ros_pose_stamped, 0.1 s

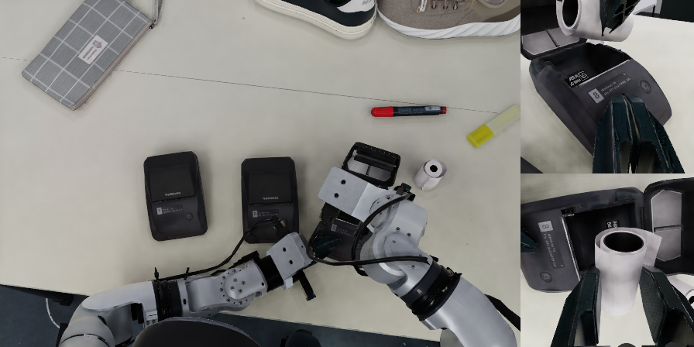R 313 -173 86, 38 9 -92, 88 -33 34, 26. L 260 -130 41, 57 -81 -13, -82 -58 0, 0. Camera 55 -44 915, 32 5 -95, 14 -99 0
right_pose: {position: {x: 0.3128, y: -0.1726, z: 0.0855}, orientation: {x: 0.795, y: 0.573, z: 0.186, w: 0.077}}
right_gripper: {position: 0.0258}
left_pose: {position: {x: 0.2598, y: -0.1300, z: 0.0408}, orientation: {x: 0.667, y: -0.347, z: 0.586, w: 0.303}}
left_gripper: {position: 0.0000}

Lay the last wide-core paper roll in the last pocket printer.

right_pose: {position: {x: 0.3231, y: -0.1681, z: 0.0847}, orientation: {x: 0.791, y: 0.582, z: 0.166, w: 0.089}}
right_gripper: {position: 0.0000}
left_pose: {position: {x: 0.2578, y: -0.1282, z: 0.0324}, orientation: {x: 0.675, y: -0.353, z: 0.575, w: 0.298}}
